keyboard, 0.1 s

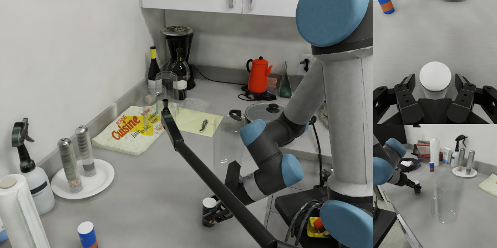R 72 692 664, -70 69 18, 25 0 97, 64. Camera 754, 0 51 86, 100 0 0

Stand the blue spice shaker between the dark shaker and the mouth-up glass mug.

> r5
